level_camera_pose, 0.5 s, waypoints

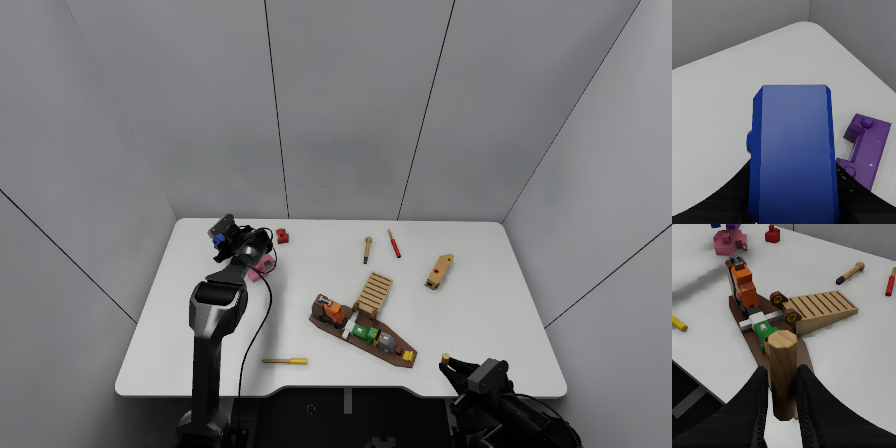R 257 753 234, -55 44 71, 79 1 61, 13. L -332 881 638, -66 62 42, 52 -1 85, 30. Camera 970, 2 77 63, 100 -2 0
R564688308445544571579501561013 L417720410434562542552499585030

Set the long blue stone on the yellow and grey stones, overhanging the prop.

R564688308445544571579501561000 L464705404482587546546466582000
